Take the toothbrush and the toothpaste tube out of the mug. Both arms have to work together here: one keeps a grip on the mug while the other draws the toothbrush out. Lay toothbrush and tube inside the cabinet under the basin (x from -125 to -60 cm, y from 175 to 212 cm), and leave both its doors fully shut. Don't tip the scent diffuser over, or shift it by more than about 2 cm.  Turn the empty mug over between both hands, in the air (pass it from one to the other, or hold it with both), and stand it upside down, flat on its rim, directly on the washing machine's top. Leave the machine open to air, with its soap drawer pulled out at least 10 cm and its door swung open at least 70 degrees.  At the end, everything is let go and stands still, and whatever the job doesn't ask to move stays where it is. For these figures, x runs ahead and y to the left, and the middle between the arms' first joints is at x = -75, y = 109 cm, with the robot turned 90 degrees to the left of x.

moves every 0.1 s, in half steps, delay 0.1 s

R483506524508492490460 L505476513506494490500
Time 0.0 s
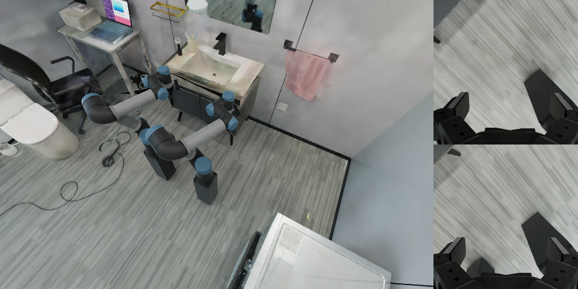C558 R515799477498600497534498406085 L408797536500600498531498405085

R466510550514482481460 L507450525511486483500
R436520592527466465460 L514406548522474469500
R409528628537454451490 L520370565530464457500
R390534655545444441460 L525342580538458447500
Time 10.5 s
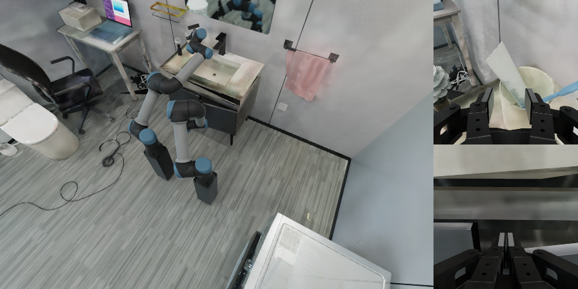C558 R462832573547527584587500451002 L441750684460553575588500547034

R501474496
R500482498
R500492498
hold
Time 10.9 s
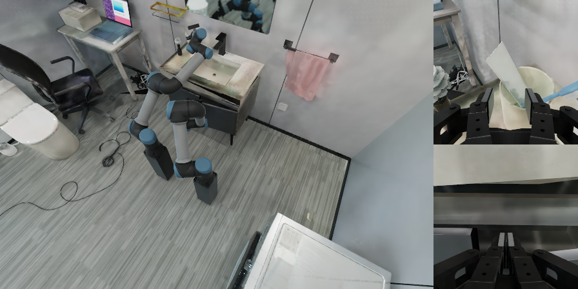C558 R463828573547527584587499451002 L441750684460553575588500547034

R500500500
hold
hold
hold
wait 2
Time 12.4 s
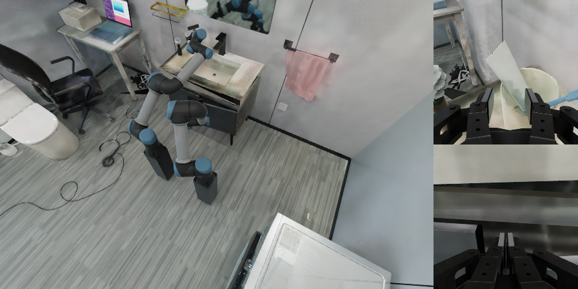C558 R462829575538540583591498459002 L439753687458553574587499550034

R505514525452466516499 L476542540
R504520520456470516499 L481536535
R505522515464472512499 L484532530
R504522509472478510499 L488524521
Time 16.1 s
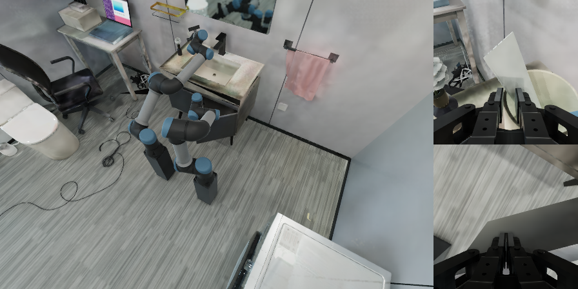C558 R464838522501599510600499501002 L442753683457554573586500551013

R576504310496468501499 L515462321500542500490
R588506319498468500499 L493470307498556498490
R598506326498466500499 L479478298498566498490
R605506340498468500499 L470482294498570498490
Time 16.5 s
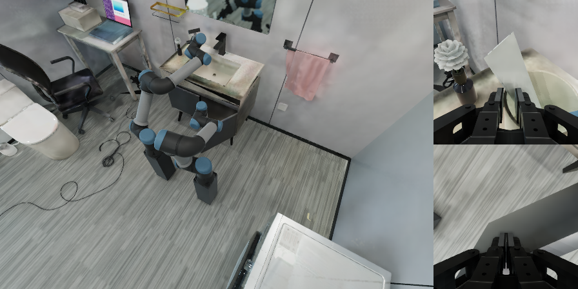C558 R474838497500600509599499516002 L445748660471555579594501534013

R607506352498470500499 L468484292498574498490
R605506371498472500499 L465486291498574498490
R601506388498476500499 L463488291498576498490
R590506407498480500499 L457492292498578498490
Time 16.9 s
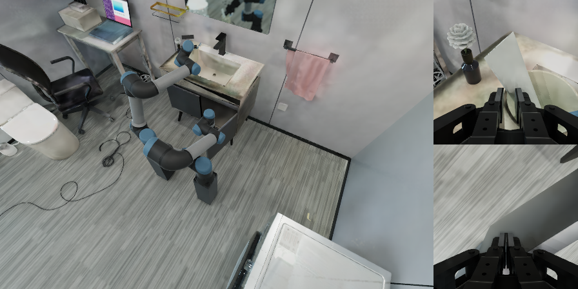C558 R486838482499600508596499527002 L441747639493556583600501508013

R580506424498484502499 L453496293500580498490
R565506441500488502499 L442504298500582498490
R552506454500490502499 L434510299500586500490
R519496482500494502499 L423518306502588500490
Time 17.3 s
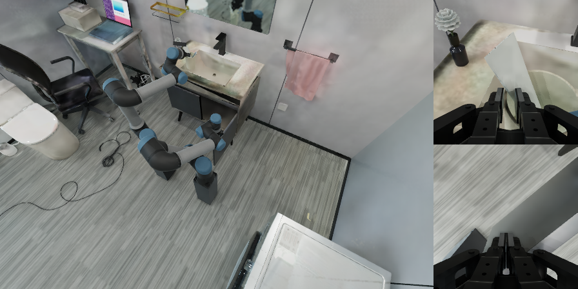C558 R497838472499600508594499533002 L436746614520557579597500475012

R491488504 L414524308502590500490
R455460540497500505499 L411536317502590500490
R431436570496502509499 L410544321502590498490
R415410598495508513499 L420570339502592498490
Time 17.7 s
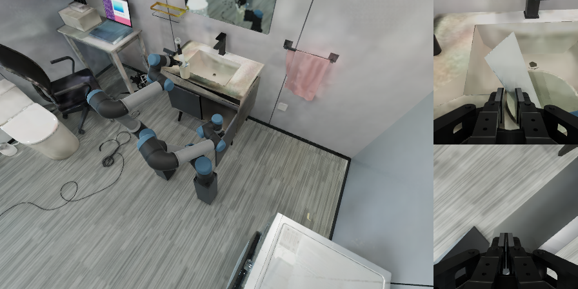C558 R496835473497600508594500535002 L425750589551558564579500438012

R406392614494510518499 L430590355502592498490
R400380626492514520499 L446624381503590497490
R400374632492514522499 L457650403503590497490
R398372634491516522499 L467670423503588495490
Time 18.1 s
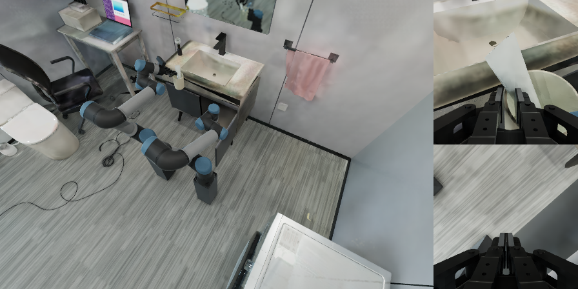C558 R487824485492599506595506532002 L418760574569558543554500416012

R398370636491516522499 L474684436501586496490
R393376638491516522499 L478692445501584496490
R389380639491516522499 L481698449499584496490
R376398639491516522499 L482700453499582496490
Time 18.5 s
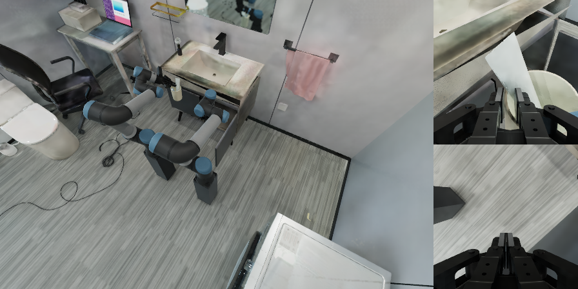C558 R475808501483598504595515525002 L415782565580558516519500402012

R366414639491516524499 L482702453499582496490
R351442636491516524499 L482694455499578496490
R341466634491516522499 L483684457499576496490
R332490630491516522499 L486656462499564496490
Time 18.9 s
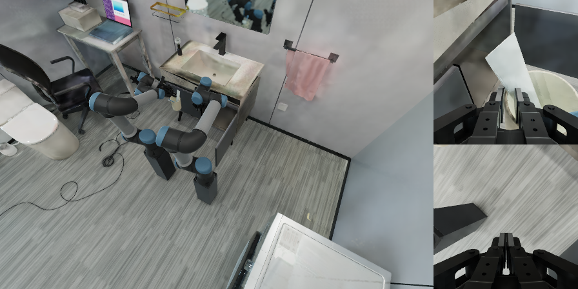C558 R460797518474597502595525519002 L413806560581558488485500401011

R326508625491514522499 L487628470500554498490
R331518616490514521499 L491586479500536498490
R337524609492512520499 L494554489500522498490
R362524591493512516499 L497528497500512498490
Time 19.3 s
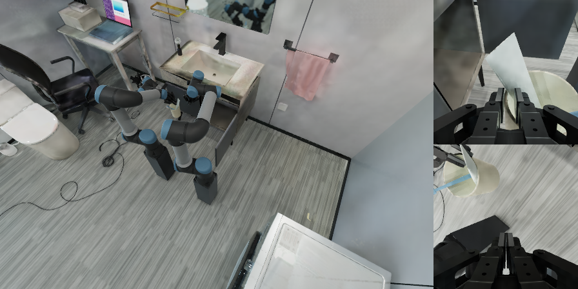C558 R438797535465594501593535511002 L411823555576557468461500408011

R383522576495510513499 L500514500
R419516552496506509499 L500506502
R448510534497504505499
R471508518
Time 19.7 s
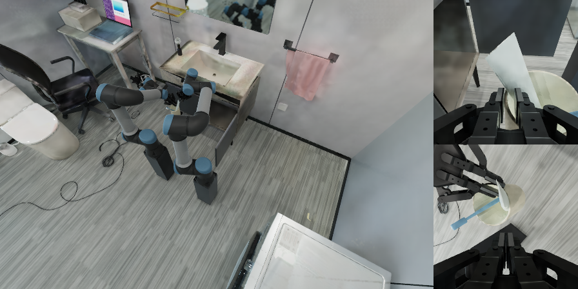C558 R426798542460592500591540508002 L411825555575556466459500409011

R486506509
R493504506
R497504503
R498502502
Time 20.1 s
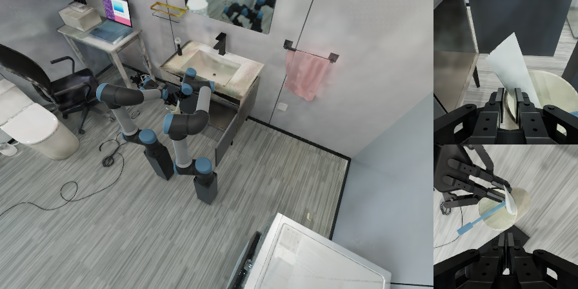C558 R423799544460592500591540507002 L411825555575556466459500409011

hold
hold
hold
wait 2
R497506507498492500539
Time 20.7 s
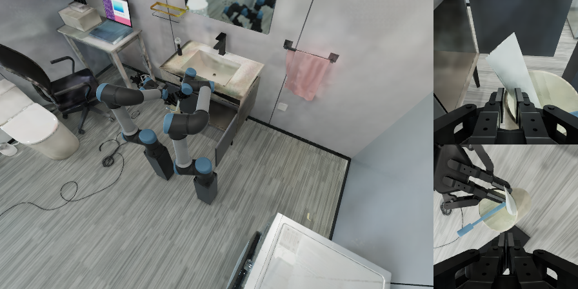C558 R423799544460591500591540507002 L411825555575556466459500409011

R496512517496484501539
R491520533492470500539
R485528546487456499539
R484536557485448499525
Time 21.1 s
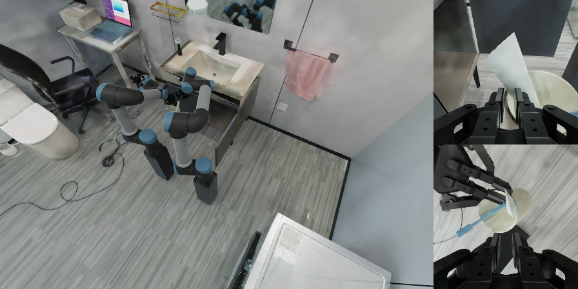C558 R422801547460591495591541512030 L411825555575556466459500409011

R482540561485442497510
R478552550487448499500
R475562536489458498500
R473568516494470499500
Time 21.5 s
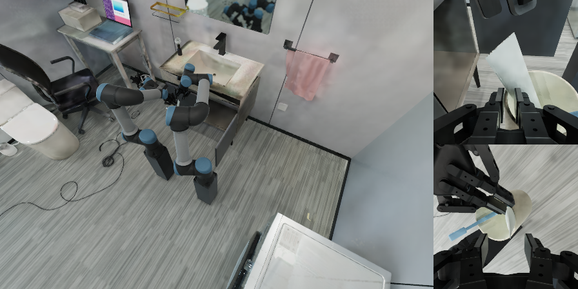C558 R420806553463591481586541529040 L411825555575556466459500409011

R472570502496482499500
R476562493498490500500
R479554490500494500500
R486540491
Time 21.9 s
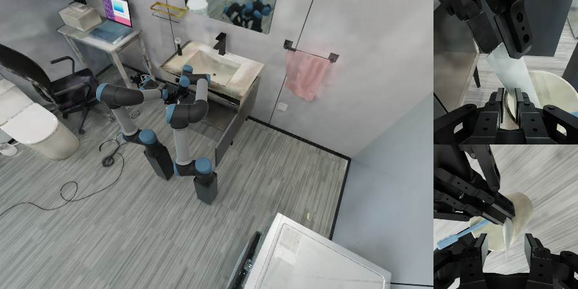C558 R417812554465591477584541534040 L411825555575556466459500409011

R490526494
R495516495
R497510497
R499508496
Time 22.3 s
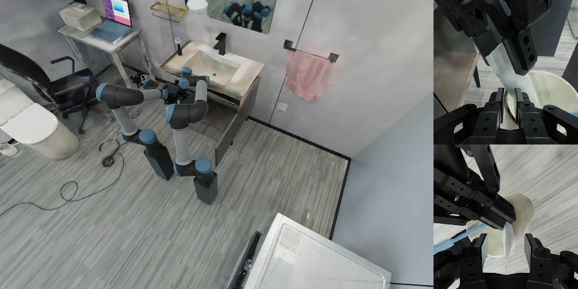C558 R416816553465591477584541535040 L411825555575556466459500409011

R500506498
R500506498
R500504498
hold
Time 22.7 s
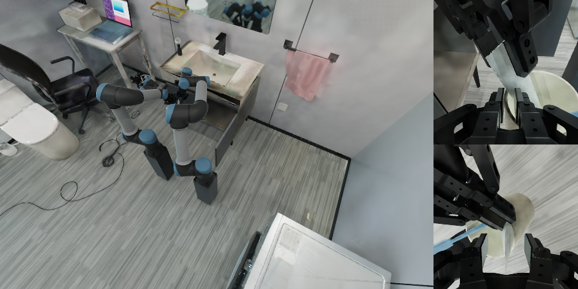C558 R416816553465591477584541535040 L411825555575556466459500409011

hold
hold
hold
hold
R500498502500500500460
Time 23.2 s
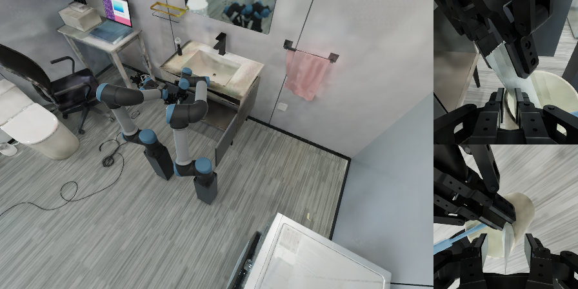C558 R416817553465591476584541535040 L411825555575556466459500409011

R500498500500500500460
R500498500500500500460
hold
R500498502500500500475
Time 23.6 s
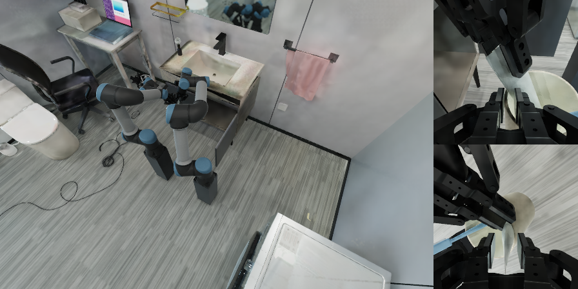C558 R416817553465591476584541535010 L411825555575556466459500409011

R500498502500500500490
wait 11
R502486502
R506476501
R515442505
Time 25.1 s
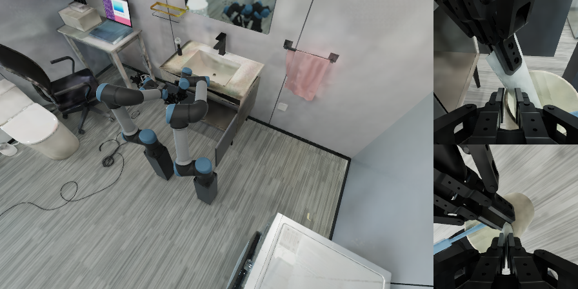C558 R416816553465591476584541535003 L411825555576556466459500409011

R523410511
R530378518 L498504500
R536352523 L498506498
R536346525 L496504499499500504492
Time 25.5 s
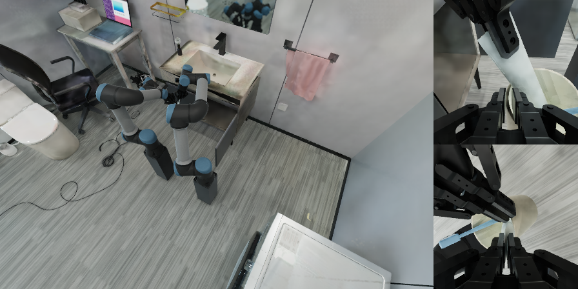C558 R418809554465590475584542535003 L411824555576556466459500409008

R538350525 L496504499501500504492
R535372519 L498502500500500502493
R530396516 L498500500500500502493
R522432509 L500500500500500500493
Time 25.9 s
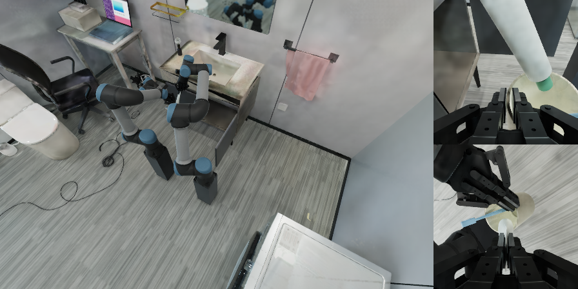C558 R422789557465591476584542535002 L411824555575557466459500409007

R515460505
R511480504
R508494500
R506500501
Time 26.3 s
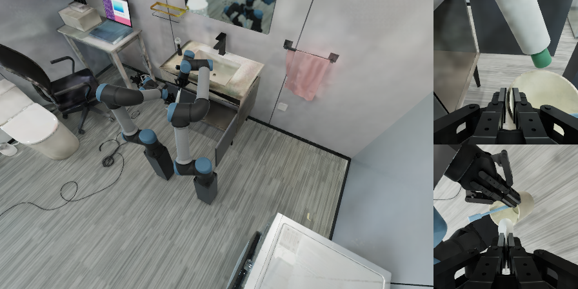C558 R424784558465591477584542536002 L411825555575557466459500409007

R504504501
R504504501
R502504500
hold
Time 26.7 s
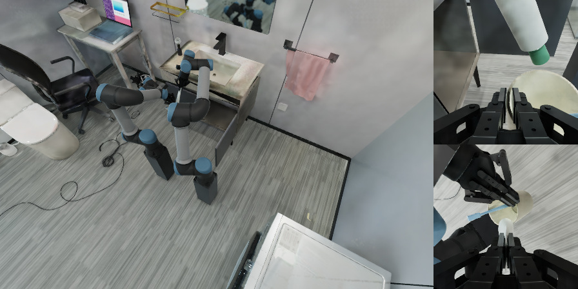C558 R424784558465591476584541535002 L411824555575557466459500409007

hold
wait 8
R513504485507512492498
R527510472511522485498
R552520446520542471498
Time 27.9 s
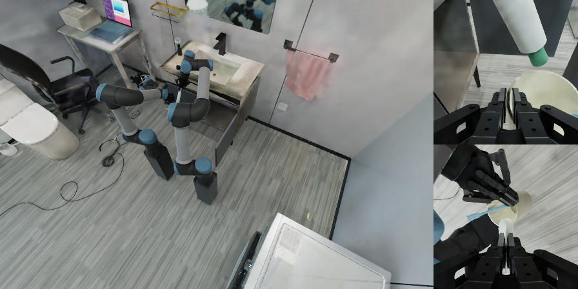C558 R425785558466591477584541535002 L411824555575557466459500409007

R574530425530560461498
R591536409537572451498
R601542400540580446498
R605572406544582448498 L500500502505498505493
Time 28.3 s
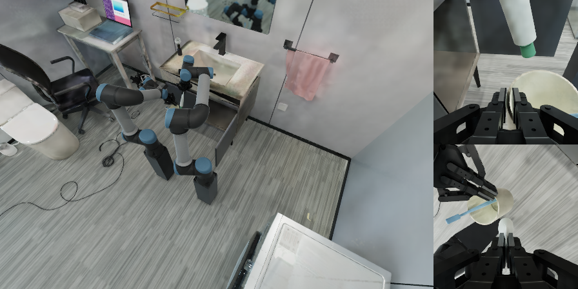C558 R432788550476597493595524520002 L411824555575557466459500409007

R604600414549582451498 L503498505508494510493
R592640441550572458498 L506496509518488519493
R578672465550562467498 L509496512524484528493
R563694487546550476498 L511494514531480532493
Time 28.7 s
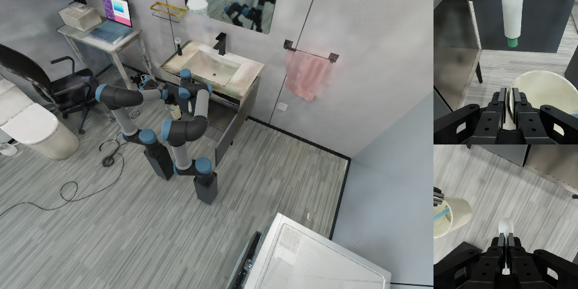C558 R444799540499599516600503491002 L411824556574560470461501408007

R553706501545542482498 L512492518534478536493
R548712512544536484498 L512492518536478535493
R545716519542532487498 L512490520537476537493
R548714533544524486498 L512490520537476537493
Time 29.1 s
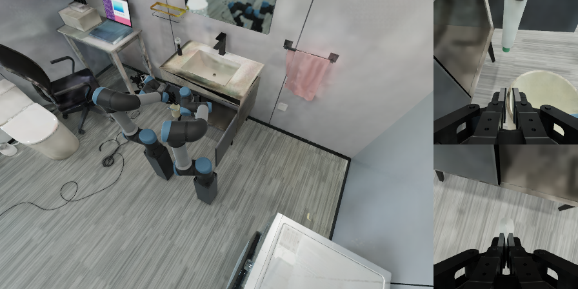C558 R452826541513592536596497471002 L412824558564575486469510406007

R552712544546520484498 L512490520537476537493
R561702565551512479498 L512490520539476537493
R571692581554506474498 L512488520539476537493
R579680600557498469498 L512488520539476537493
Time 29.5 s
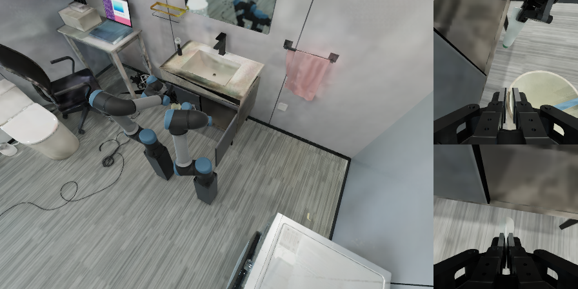C558 R458851548523582552593497464002 L414823560552585504476519405007

R586670613558490465498 L510488520538476535493
R590660624559486463498 L510488520538476535493
R594654631559484461498 L510488518538476535493
R592642644553480460498 L510488518536478535493
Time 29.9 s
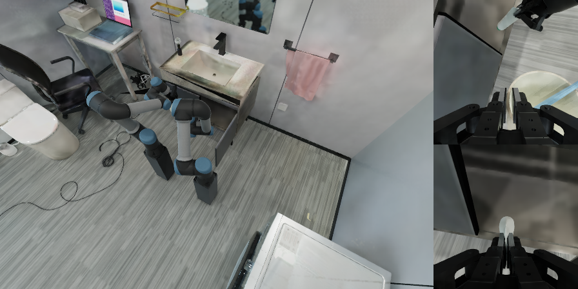C558 R466869561529566569594494466002 L415822562539590520480529406007

R592634652548480459498 L512488516534480534493
R587618665538478459498 L509488514529482529493
R583604677532476458498 L508490510523486524493
R579592686524476458498 L506492507516490515493
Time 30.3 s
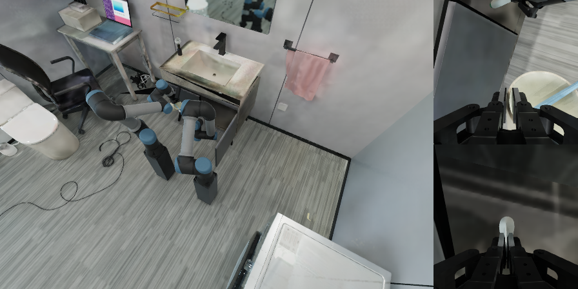C558 R478886582532543585595483473002 L416821564522590537484541410007

R576584692518476459498 L503496503510494510493
R565584662511480467498 L502498502505496505493
R554586629509484476498
R539582588505490485498
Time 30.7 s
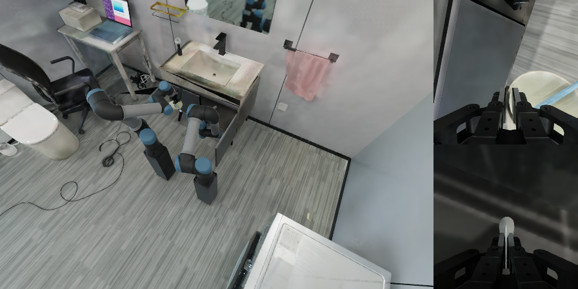C558 R485894601530532590594471480002 L416820565518590541485544411007

R526578556502494491498
R517566533
R512554520
R508540510
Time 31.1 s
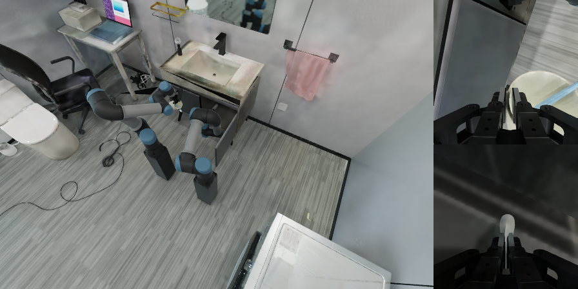C558 R489902610528529592593467482002 L417820565517589541485544411007

R507530505
R504520501
R504516499
R502512500
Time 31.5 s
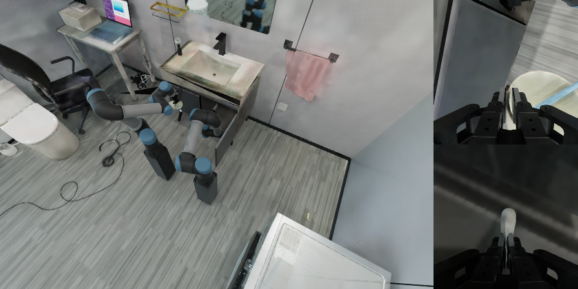C558 R490905611528529592593467482002 L417820565517589541485544411007

R502512500
R502510500
R502508500
R502504498
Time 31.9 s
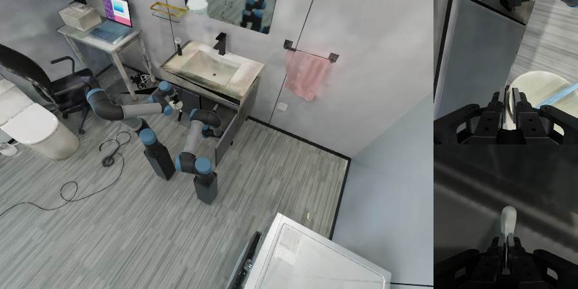C558 R490906611528529591593467482002 L417820565517590541485544411007

hold
hold
hold
hold
R500498500500500500538
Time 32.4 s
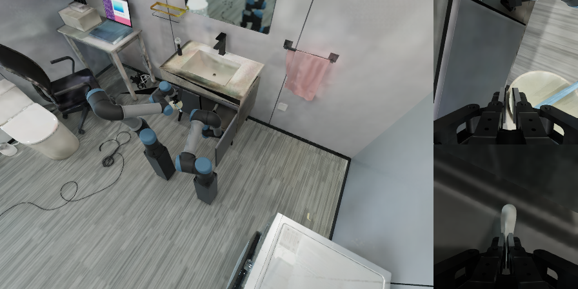C558 R490907611528530591593467482002 L416820565517589541485544411007

R500498500500500500538
R500496500500500500538
R500496502502500500538
R500496502502500500524
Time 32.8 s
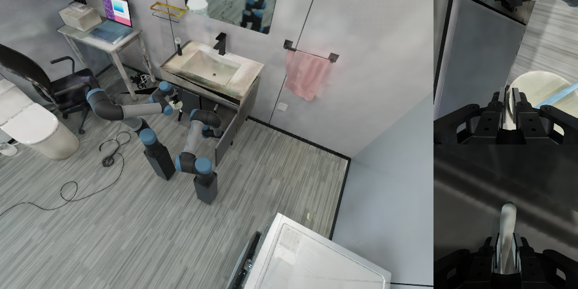C558 R490907611528530591593467483023 L416820565517589541485544411007

R500496502502500500509
R500496502
hold
hold
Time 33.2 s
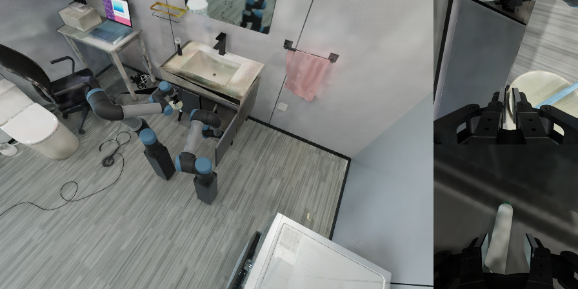C558 R490907611528529591593467482040 L416820565517589541485544411007

hold
hold
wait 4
R490490484
R481480467
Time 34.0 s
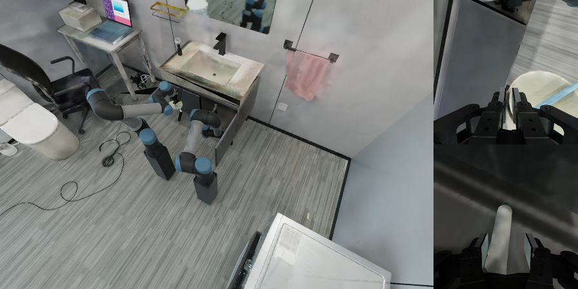C558 R490907611528529591593467482040 L416820565517589541485544411007

R465456434498504502500
R451436406497506507500
R446416373495516524500
R444402346494526540500
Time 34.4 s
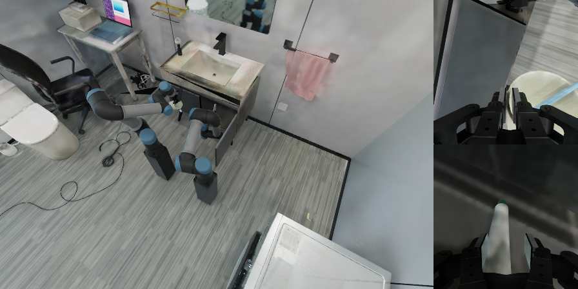C558 R486902603529531591593468481040 L416820565517589541485544411007

R443390328489532552500
R442382316486538560500
R438372315479534556500
R434366318474530553500
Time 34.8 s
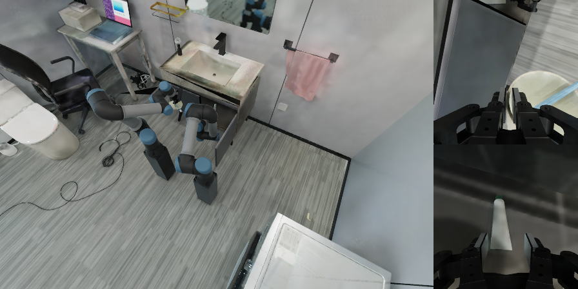C558 R480891585533540586594483471040 L416820565517589541485544411007

R428358325466522542500
R423352332460514535500
R418348338457504528500
R413344343456496524500
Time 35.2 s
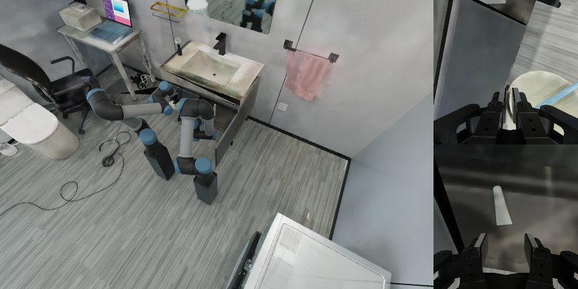C558 R471872563531559575593497463040 L416820565517589541485544411007

R406340350461480519500
R398338358469466517500
R392340378482442512500
R386344396496422509500
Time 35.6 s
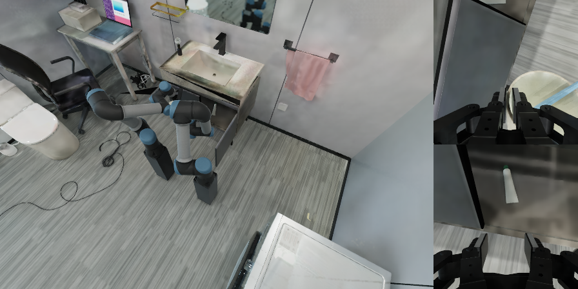C558 R461855548522571567595499470040 L416820565517589541485544411007

R383348411507406505500
R381352423515398505500
R381352430521394504500
R381354431525392503500
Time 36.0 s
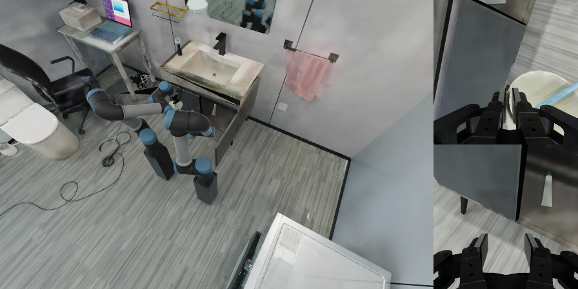C558 R448837538495571570600502505040 L416820565517589541485544411007

R384384455523404503500
R389414477519418502500
R406454502515444501500
R425486520509466502500
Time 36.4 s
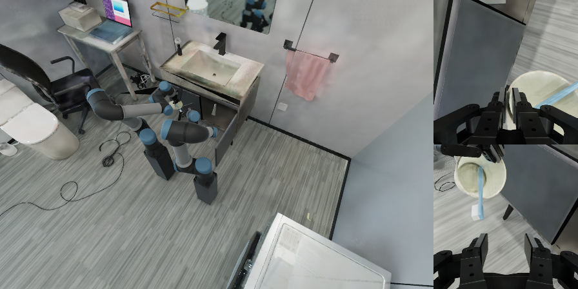C558 R434822532466564568589501545040 L416820565517589541485544411007

R449498521504482501500
R469504517502492502500
R482504510
R491502504
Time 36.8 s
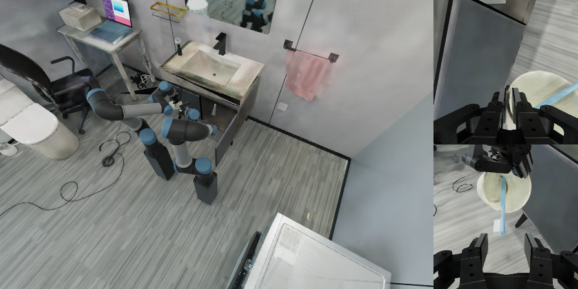C558 R427821534458562566584499554040 L416820565517589541485544411007

R494500501
hold
hold
hold
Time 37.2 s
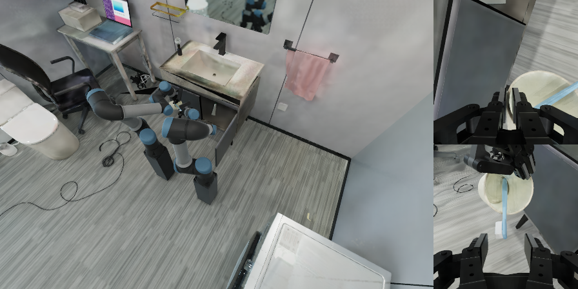C558 R426821535458562566584499555040 L416820565517589541485544411007

hold
hold
hold
R493506506
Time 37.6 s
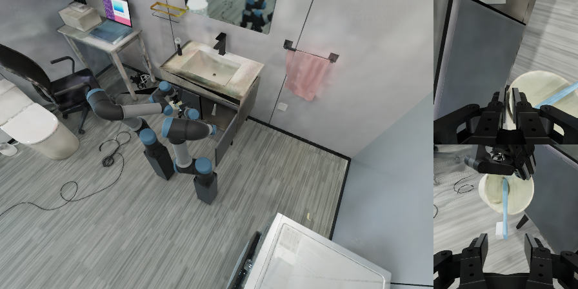C558 R426821535458562566584500554040 L416820565517589541485544411007

R486512509
R476524522
R470532531
R469538535
R470540539
